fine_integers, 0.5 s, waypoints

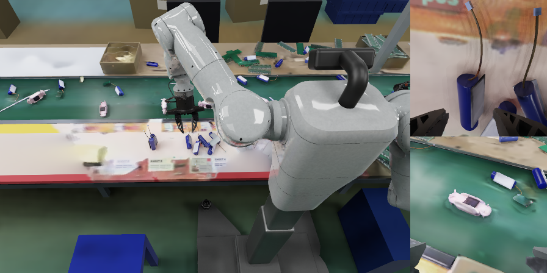R 365 -416 148, 77 28 -57, 36 -93 2, 79. L 298 354 53, -38 -6 -92, 16 -99 0, 34. Camera -407 294 886, 63 -1 -78, -1 -100 0
36541,-41612,14808,-26108,-5027,-13722,7880,29837,35411,5323,30372,2369,-6163,3366

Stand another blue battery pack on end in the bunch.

36541,-41612,14808,-26108,-5027,-13722,7880,28279,35204,1574,30367,2350,-6172,3400
